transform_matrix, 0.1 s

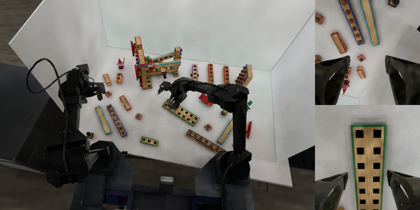R 346 -49 56, -2 -1 -100, 84 -55 -1, 67. L 230 352 261, 16 4 -99, -29 96 0, 55. Camera -197 31 996, 50 3 -87, 7 -100 1
right matrix: 0.547 0.837 -0.018 0.346 0.837 -0.547 -0.008 -0.049 -0.017 -0.011 -1.000 0.056; gripper: 0.067
left matrix: -0.944 -0.290 0.158 0.230 -0.287 0.957 0.043 0.352 -0.164 -0.005 -0.986 0.261; gripper: 0.055

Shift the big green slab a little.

right matrix: 0.557 0.830 -0.011 0.347 0.830 -0.557 -0.005 -0.049 -0.011 -0.006 -1.000 0.053; gripper: 0.068
